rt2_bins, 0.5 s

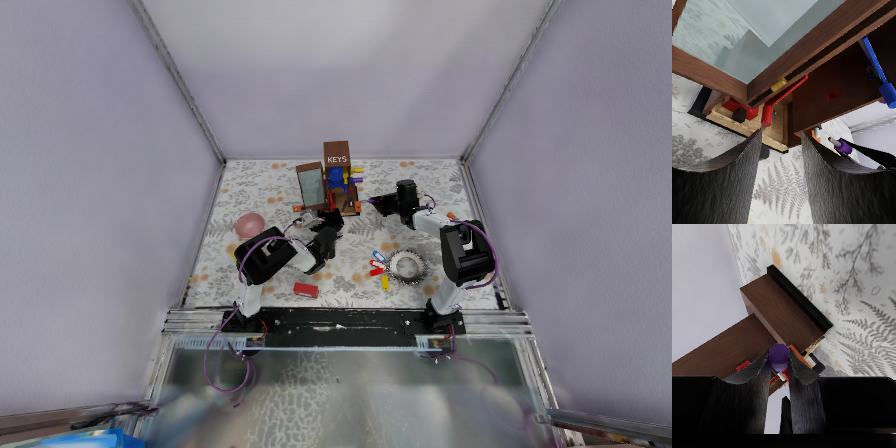R 441 -130 103, 72 34 -61, -62 -10 -78, 18. L 382 35 107, 100 6 -4, 7 -68 73, 40. Camera -173 -1 957, 51 2 -86, 1 -100 -2

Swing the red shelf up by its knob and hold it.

0 134 138 129 132 124 125 255 126 129 125 129 128 128 140
